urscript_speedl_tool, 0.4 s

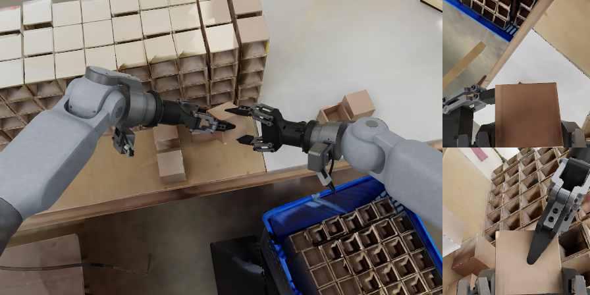R 20 936 425, -88 34 33, -10 -81 57, 60. L 6 931 427, 78 61 15, -54 53 66, 60. Camera 1136, 0 93 37, 100 0 0

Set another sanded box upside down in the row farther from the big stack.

speedl(in_tool([0.001, 0.000, 0.000, 0.00, 0.00, 0.00]), a=5) # right
rq_move(27) # right
speedl(in_tool([0.000, 0.002, -0.001, 0.00, 0.01, 0.01]), a=5) # left
rq_move(131) # left
